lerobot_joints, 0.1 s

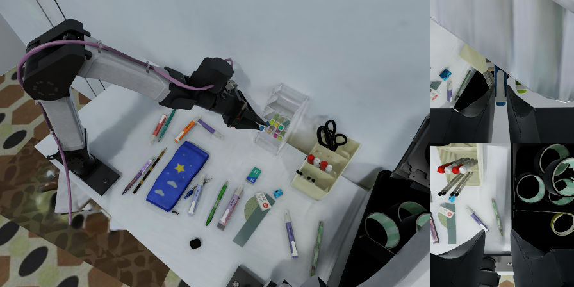R joints -10 86 112 -86 -4 -10, 283 -353 317, 49 -1 -87, 1 -100 2, 30. L joints -38 105 61 11 14 -103, 349 -61 137, 49 -70 -52, 58 -18 80, 13. Camera -36 -187 717, 40 28 -87, 58 -82 0
{"right_j1.pos": -10.0, "right_j2.pos": 86.4, "right_j3.pos": 111.6, "right_j4.pos": -86.3, "right_j5.pos": -4.2, "right_j6.pos": -9.8, "right_grip.pos": 34, "left_j1.pos": -38.5, "left_j2.pos": 104.6, "left_j3.pos": 60.9, "left_j4.pos": 11.3, "left_j5.pos": 14.1, "left_j6.pos": -102.7, "left_grip.pos": 14}

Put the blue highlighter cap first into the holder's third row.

{"right_j1.pos": -10.0, "right_j2.pos": 86.4, "right_j3.pos": 111.6, "right_j4.pos": -86.3, "right_j5.pos": -4.2, "right_j6.pos": -9.8, "right_grip.pos": 35, "left_j1.pos": -38.5, "left_j2.pos": 105.2, "left_j3.pos": 60.0, "left_j4.pos": 11.3, "left_j5.pos": 14.0, "left_j6.pos": -102.4, "left_grip.pos": 0}
